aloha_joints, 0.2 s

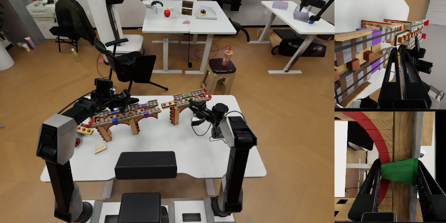R joints 0 122 -47 -73 43 -91, 474 -213 168, 70 71 -2, 3 0 100, 38. L joints -18 117 -98 15 -34 -66, 445 74 237, 50 -73 -47, 20 -43 88, 3. Camera -86 -54 804, 62 -4 -78, -4 -100 1
[-0.309, 2.036, -1.710, 0.268, -0.597, -1.148, 0.03, 0.006, 2.126, -0.817, -1.267, 0.750, -1.588, 0.41]

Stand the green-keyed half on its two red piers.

[-0.309, 2.037, -1.710, 0.266, -0.597, -1.147, 0.03, 0.014, 2.122, -0.822, -1.269, 0.753, -1.602, 0.00]
